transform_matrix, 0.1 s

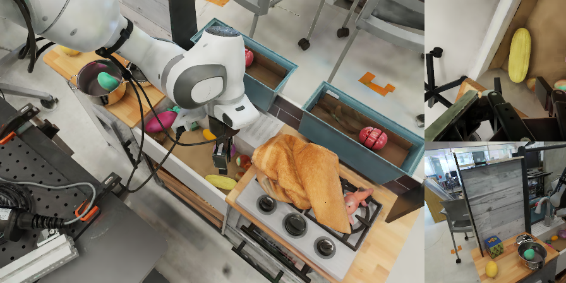R 579 -228 14, -29 -30 -91, 81 43 -40, 44. Camera 323 -401 766, 34 29 -90, 65 -76 0
matrix: -0.506 0.811 -0.294 0.579 0.855 0.426 -0.297 -0.228 -0.116 -0.401 -0.909 0.014; gripper: 0.044

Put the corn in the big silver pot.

matrix: -0.558 0.781 -0.279 0.585 0.821 0.472 -0.321 -0.233 -0.119 -0.409 -0.905 -0.028; gripper: 0.043
